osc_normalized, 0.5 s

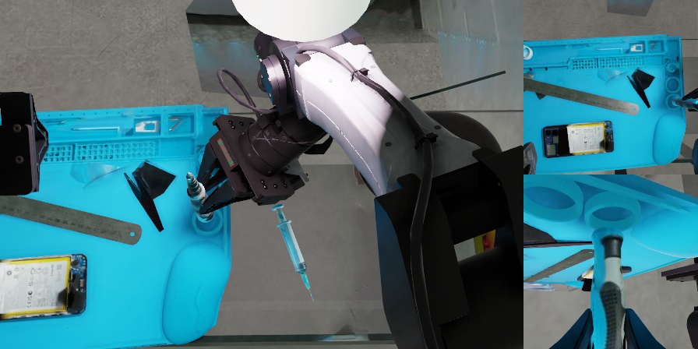R 297 61 87, -34 69 -64, -90 -44 0, 21. L 277 221 302, 45 -1 -89, 0 -100 2, 98. Camera 101 -1 700, 34 0 -94, -1 -100 0

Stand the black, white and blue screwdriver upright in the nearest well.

[-0.011, -0.004, -0.048, 0.000, 0.000, 0.000, 1.00, 0.000, 0.000, 0.000, 0.000, 0.000, 0.000, -1.00]
